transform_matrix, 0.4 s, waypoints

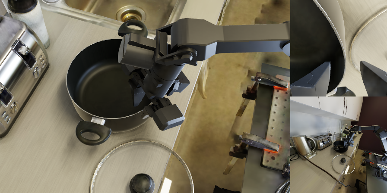R 476 187 117, 28 26 -92, -76 65 -5, 34. Camera 334 542 830, 17 -47 -86, -94 -34 0
matrix: -0.587 -0.758 0.284 0.476 -0.715 0.650 0.256 0.187 -0.378 -0.053 -0.924 0.117; gripper: 0.034

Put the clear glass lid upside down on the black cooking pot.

matrix: -0.390 -0.811 0.435 0.447 -0.814 0.525 0.249 0.183 -0.431 -0.257 -0.865 0.163; gripper: 0.043
